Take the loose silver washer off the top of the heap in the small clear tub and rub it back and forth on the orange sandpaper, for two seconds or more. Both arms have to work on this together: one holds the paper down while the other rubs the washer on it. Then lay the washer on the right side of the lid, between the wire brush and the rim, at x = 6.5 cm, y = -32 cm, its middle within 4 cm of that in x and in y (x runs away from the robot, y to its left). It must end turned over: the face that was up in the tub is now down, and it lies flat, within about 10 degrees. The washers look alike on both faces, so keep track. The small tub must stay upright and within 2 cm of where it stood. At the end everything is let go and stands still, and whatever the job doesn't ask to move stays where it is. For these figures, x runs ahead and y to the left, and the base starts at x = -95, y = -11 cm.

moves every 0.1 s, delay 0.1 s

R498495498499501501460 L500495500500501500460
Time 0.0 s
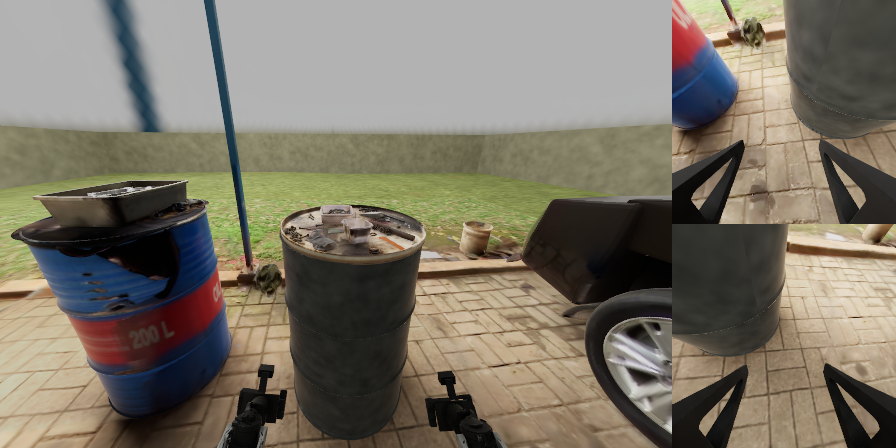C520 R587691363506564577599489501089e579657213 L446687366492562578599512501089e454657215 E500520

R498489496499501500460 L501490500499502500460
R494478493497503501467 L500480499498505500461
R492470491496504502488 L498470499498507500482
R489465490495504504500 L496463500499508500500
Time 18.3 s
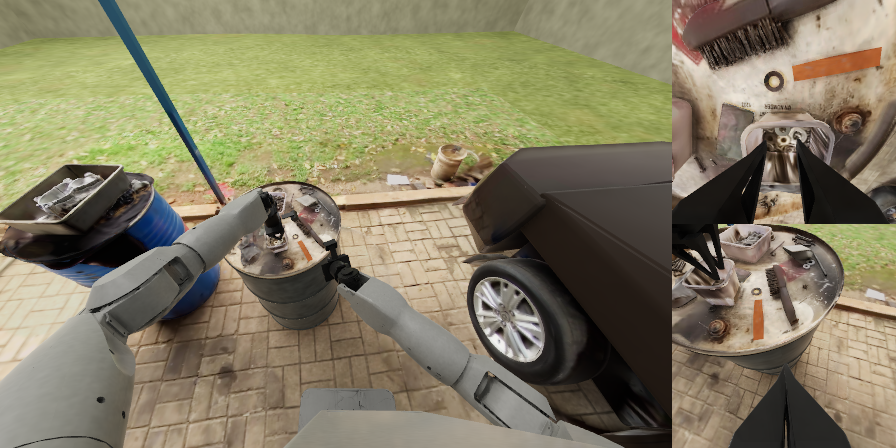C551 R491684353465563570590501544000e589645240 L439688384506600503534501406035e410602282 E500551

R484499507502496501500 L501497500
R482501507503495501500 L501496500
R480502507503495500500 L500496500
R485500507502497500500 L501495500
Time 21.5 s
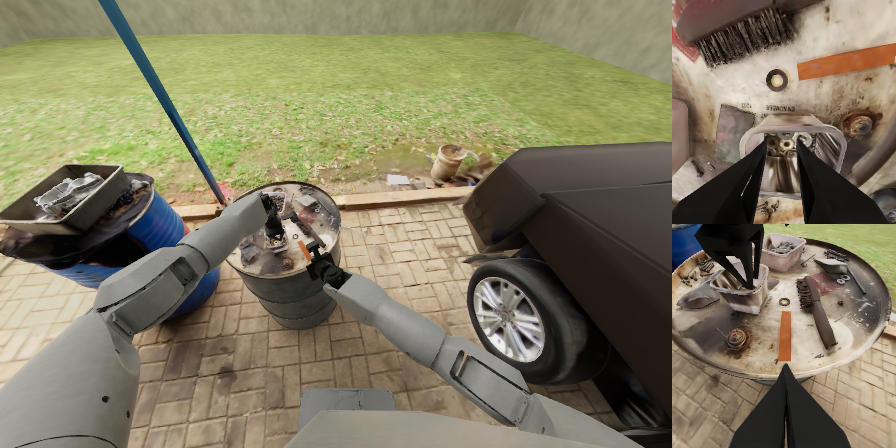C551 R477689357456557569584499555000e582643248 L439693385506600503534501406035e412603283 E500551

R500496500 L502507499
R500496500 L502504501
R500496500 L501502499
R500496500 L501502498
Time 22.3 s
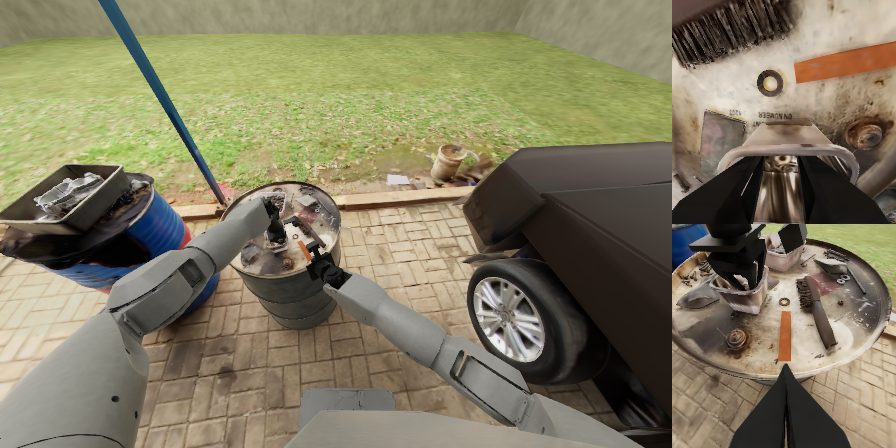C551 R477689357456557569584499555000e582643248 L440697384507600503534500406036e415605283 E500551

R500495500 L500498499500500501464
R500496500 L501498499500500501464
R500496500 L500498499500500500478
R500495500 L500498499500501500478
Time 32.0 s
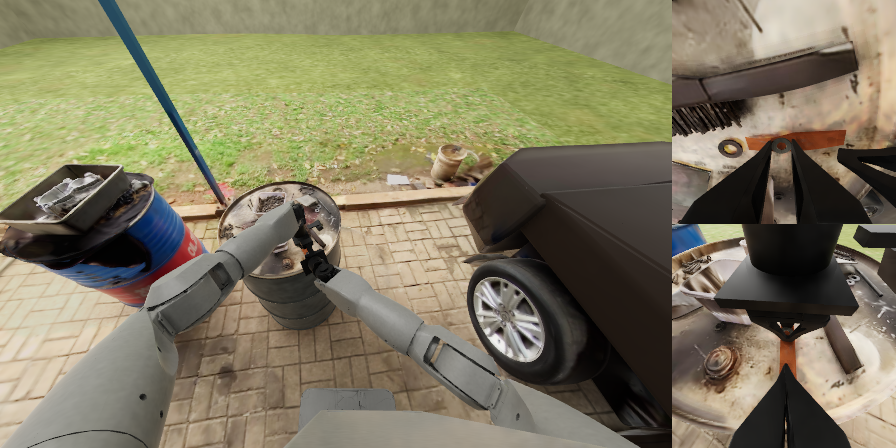C551 R470696367457554572585500552000e569641254 L463701381501600500544499410023e426611284 E500551

R504507494 L507496490
R503506494 L511498483
R503507494 L510497482
R504507494 L507496486e495504489
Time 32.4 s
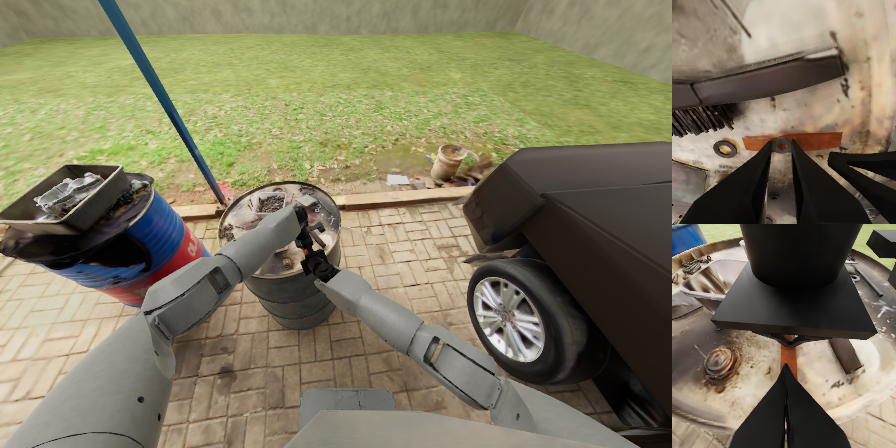C551 R470696367457554572585500552000e569641254 L467701377500600502543502410023e425613282 E500551

R503506494 L501494496e500501495
R503507494 L495495505
R503507494 L490493515
R503507494 L485493521
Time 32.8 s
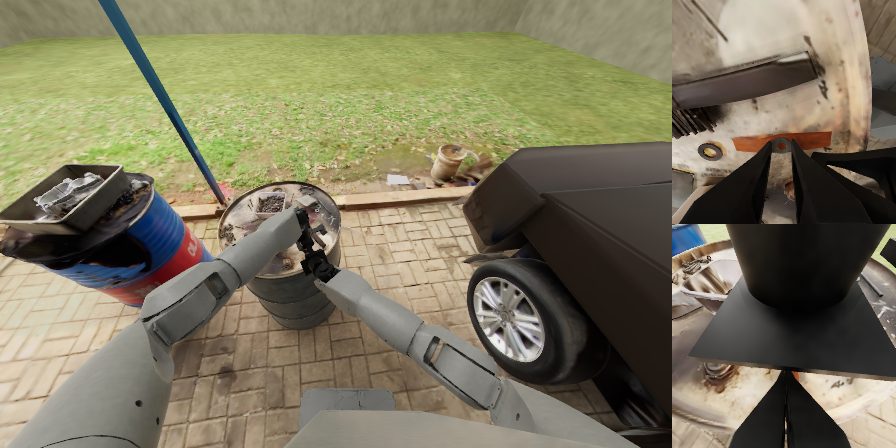C551 R470696367457554572585500552000e569641254 L467701375502600499543498410023e425614281 E500551

R503507494 L485493521
R503506494 L488494517
R503507494 L496495506
R504507494 L500496498
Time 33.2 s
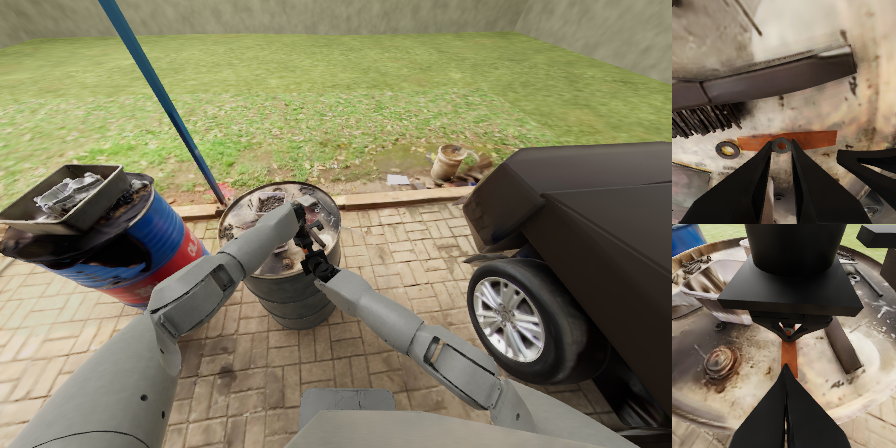C551 R470696367457554572585500552000e569641254 L463701381502600500544499410023e427613283 E500551

R504506494 L506496489
R503507494 L510498483
R503507494 L509497483
R504507494 L507496486
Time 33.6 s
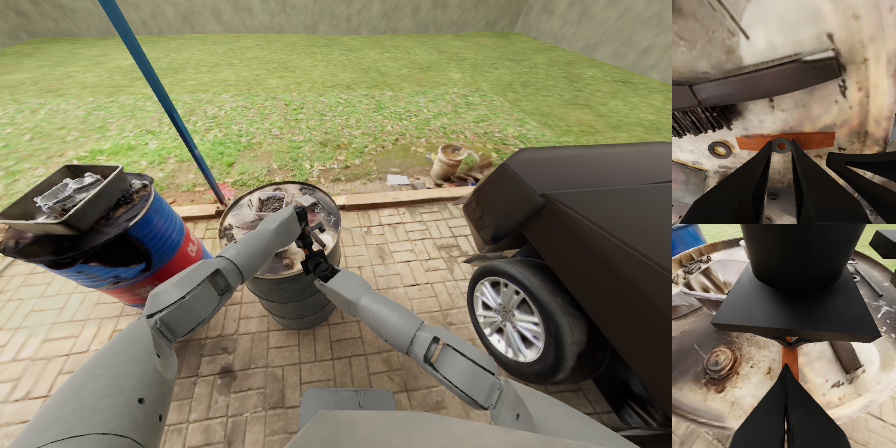C551 R470696367457554572585500552000e569641254 L467701376500600502543501410023e425614281 E500551

R504507494 L499494497
R503507494 L494493506
R503506494 L489493514e509495506
R504506494 L485493520e513494508
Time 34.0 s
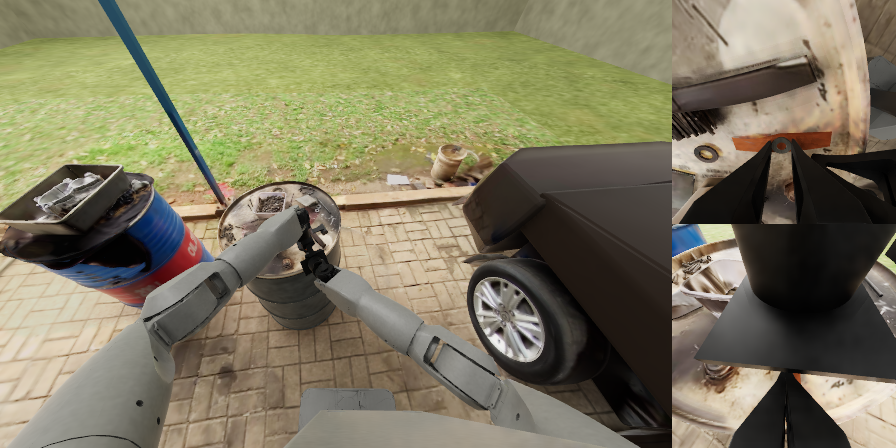C551 R470696367457554572585500552000e569641254 L467701376502600500543499410023e425614281 E500551

R503507494 L487494519
R503507494 L493494515
R503506494 L498495507
R503506495 L502496498
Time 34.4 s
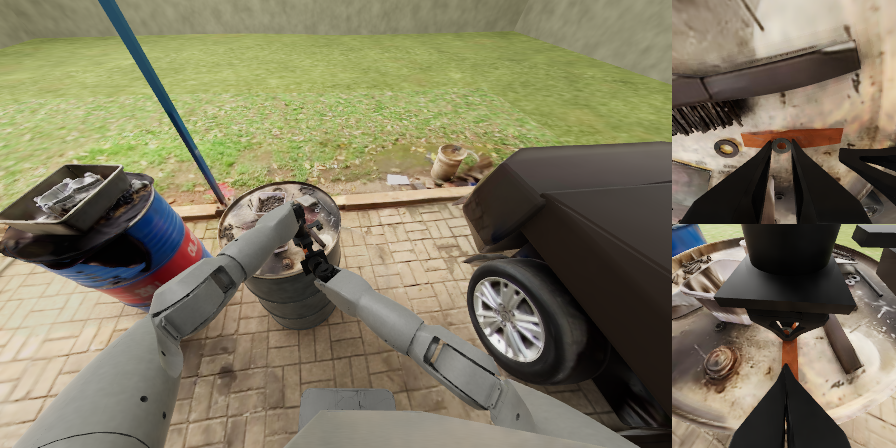C551 R470696367457554572585500552000e569641254 L463701381501600500544499410023e428614282 E500551

R503506495 L507496489
R503506495 L510497483
R503506495 L509497483
R504506495 L507496486
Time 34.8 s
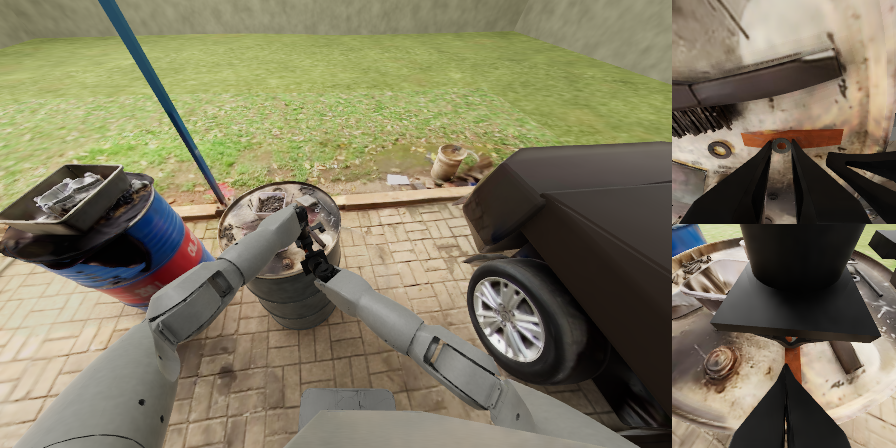C551 R470696367456554572585500552000e569641254 L467701376501600502543501410023e426615281 E500551

R503506495 L500494497
R503506494 L494493506
R503506494 L488493515
R503506495 L485493520e512493509
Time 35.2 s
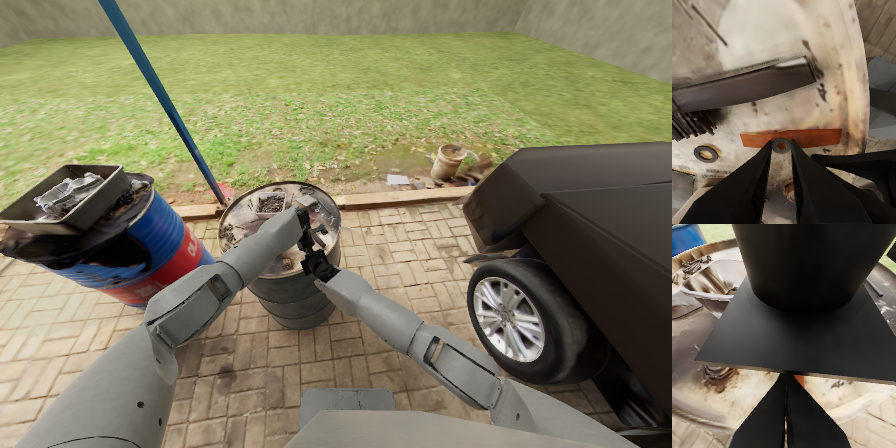C551 R470696367456554572585500552000e569641254 L468701375502600499543498410023e426616280 E500551

R503506495 L485493520e512494509
R503506495 L491495514
R503506495 L500495505
R503506495 L503496499
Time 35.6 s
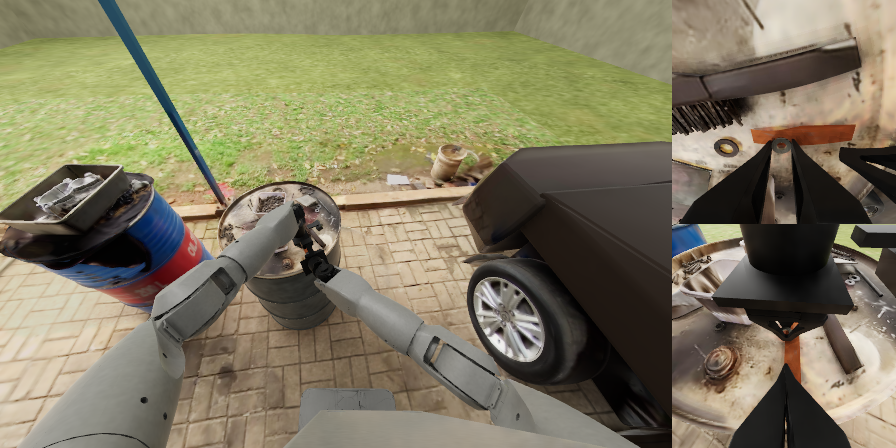C551 R470696367456554572585500552000e569641254 L463701381501600500544499410023e428615282 E500551

R503506495 L507496489
R503506495 L509497482
R503506495 L510497482
R504506495 L507496487
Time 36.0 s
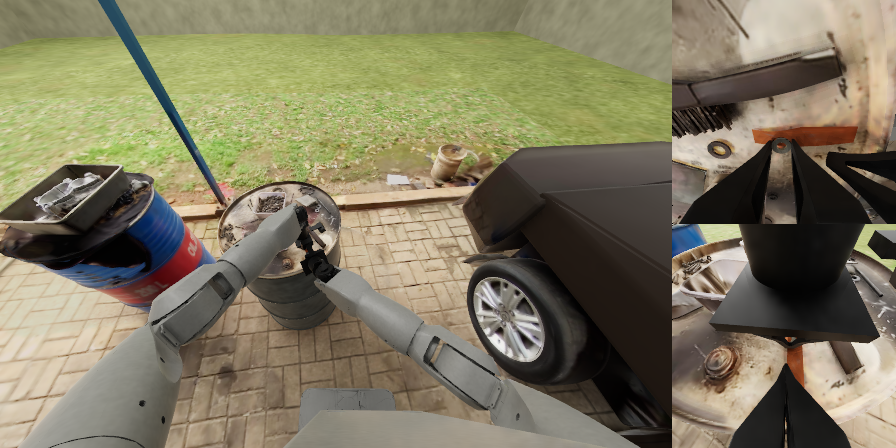C551 R470696367456554572585500552000e569641254 L467701376501600502543501410023e427616280 E500551

R503506495 L501489496
R503506495 L498484500
R502500497 L495476507e496493501
R501494499 L493469512e496491503
